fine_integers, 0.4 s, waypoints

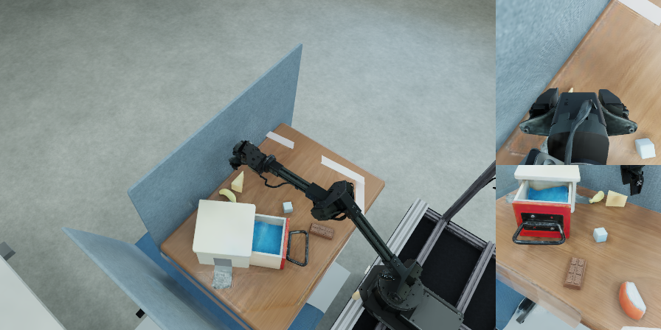R 513 -29 75, 22 -25 -94, -76 -65 0, 56. Camera 96 428 967, 38 -42 -82, -75 -67 0
51346,-2917,7457,26884,-12472,4661,5600

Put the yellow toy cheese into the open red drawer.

50460,2599,6792,26798,-13536,3503,5600
